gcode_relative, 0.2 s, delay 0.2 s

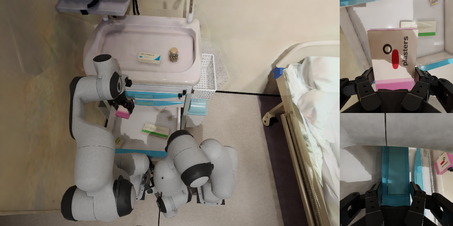R 78 150 169, 87 48 9, -9 -1 100, 49. L 266 279 418, -16 -8 -98, -23 -97 11, 67. Camera -174 28 1250, 47 1 -88, 6 -100 2

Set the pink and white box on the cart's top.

T1 G91 G1 X0.0 Y0.0 Z0.0 A0.0 B0.0 C0.0 S8.7
T2 G91 G1 X19.9 Y7.2 Z37.9 A0.1 B0.0 C1.7 S27.4
